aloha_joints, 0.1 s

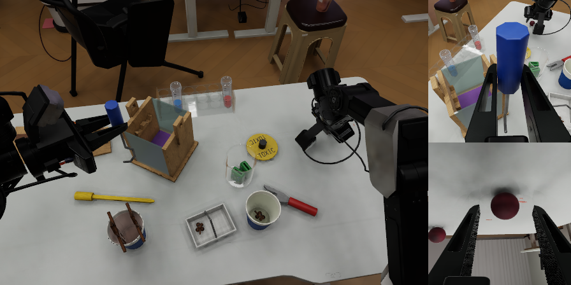R joints 1 142 -113 42 -27 -116, 498 -398 25, 29 -42 -86, 91 40 11, 50. L joints -9 100 -75 -5 -49 16, 393 129 295, 48 -86 -19, -88 -48 0, 20. Camera 74 13 688, 54 -9 -84, -16 -99 0
[-0.163, 1.753, -1.302, -0.095, -0.853, 0.285, 0.21, 0.020, 2.473, -1.976, 0.742, -0.476, -2.022, 0.53]

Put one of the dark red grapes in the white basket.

[-0.163, 1.753, -1.302, -0.095, -0.853, 0.285, 0.00, 0.011, 2.490, -1.978, 0.733, -0.464, -2.030, 0.53]
